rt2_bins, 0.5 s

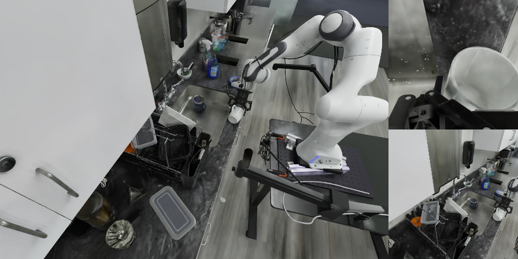R 413 -229 179, 7 54 -84, -99 16 2, 87. Camera 479 675 1067, 15 -62 -77, -97 -24 0

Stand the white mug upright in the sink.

0 128 128 128 127 128 128 0
